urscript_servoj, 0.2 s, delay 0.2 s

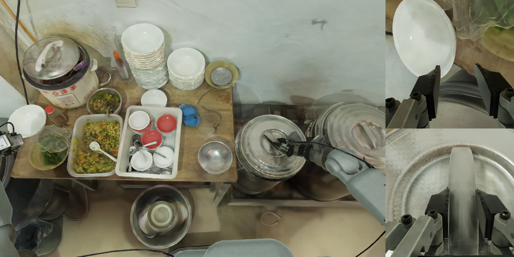R joints -126 -5 74 107 74 -22 -18, 504 -284 70, 54 45 -71, 64 -77 -1, 26. L joints 0 -11 18 -51 10 -11 65, 509 792 151, 51 20 -84, -78 -31 -55, 34. Camera 103 88 1095, 42 -1 -91, -3 -100 0
servoj([-2.1919, -0.0911, 1.2993, 1.8679, 1.2872, -0.3858, -0.3194]) # right
rq_move(189) # right
servoj([0.0012, -0.1932, 0.3071, -0.8861, 0.1680, -0.1945, 1.1387]) # left
rq_move(169) # left

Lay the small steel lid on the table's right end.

servoj([-2.2317, -0.2342, 1.3088, 1.8291, 1.4150, -0.3474, -0.2197]) # right
rq_move(255) # right
